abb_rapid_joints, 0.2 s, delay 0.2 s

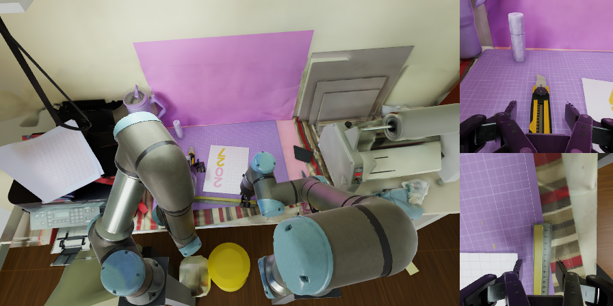R joints 99 -93 147 -147 -78 -72, 291 -71 31, 2 21 -98, -99 14 1, 48. L joints 33 -55 151 -220 -46 135, 481 153 35, 80 4 -59, 4 -100 0, 68. Camera -138 -27 1052, 54 0 -84, -4 -100 -3
T_ROB_R: MoveAbsJ [98.6,-93.3,146.6,-147.2,-78.5,-72.1], vmax, fine, tool0;
T_ROB_R: g_MoveTo 47.8;
T_ROB_L: MoveAbsJ [33.4,-55.3,151.1,-220.2,-46.4,135.3], vmax, fine, tool0;
T_ROB_L: g_MoveTo 67.9;

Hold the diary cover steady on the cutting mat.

T_ROB_R: MoveAbsJ [98.6,-102.5,142.3,-134.1,-78.5,-72.1], vmax, fine, tool0;
T_ROB_R: g_MoveTo 87.4;
T_ROB_L: MoveAbsJ [33.3,-70.0,151.7,-206.3,-46.0,135.4], vmax, fine, tool0;
T_ROB_L: g_MoveTo 87.5;
